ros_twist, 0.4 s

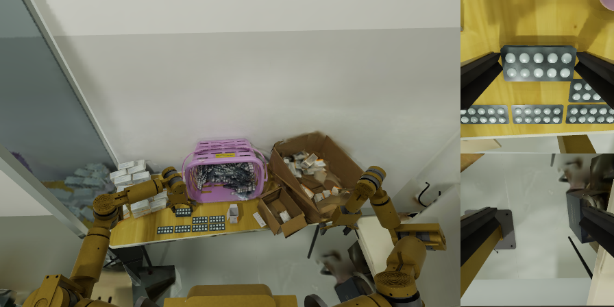R 358 -466 134, -2 0 -100, -1 -100 0, 91. L 545 253 19, 5 0 -100, 4 -100 0, 83. Camera -84 -6 1234, 65 0 -76, -1 -100 -1

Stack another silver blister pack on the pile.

right_twist: {linear: {x: 0.000, y: 0.000, z: 0.000}, angular: {x: 0.00, y: 0.00, z: 0.00}}
right_gripper: {position: 0.091}
left_twist: {linear: {x: 0.000, y: -0.002, z: -0.009}, angular: {x: -0.01, y: 0.00, z: -0.02}}
left_gripper: {position: 0.080}
